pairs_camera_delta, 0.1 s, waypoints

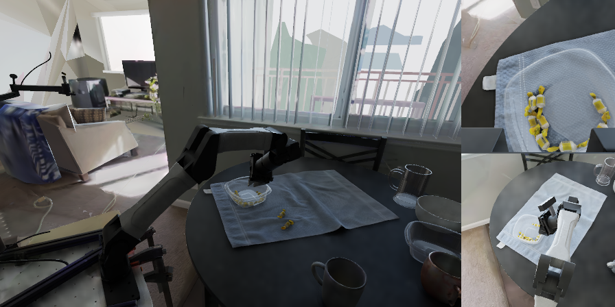R 81 117 896, -31 33 89, 95 18 26, 20. Camera 587, 0 -92 -40

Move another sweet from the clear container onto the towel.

position x=-4 y=-1 z=+22 rotation rx=-0.1 ry=+0.0 rz=+0.0 grip=+5
